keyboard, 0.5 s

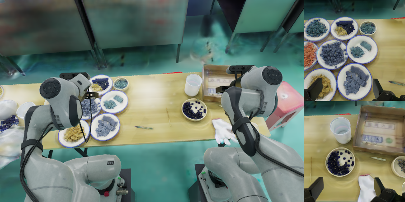R 370 783 565, -4 89 46, 100 2 4, 88. L -356 762 530, -4 87 50, 100 2 4, 87. Camera 1171, -2 84 55, 100 3 0

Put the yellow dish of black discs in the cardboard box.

R> a1 f37 w15 k3 q1 x56
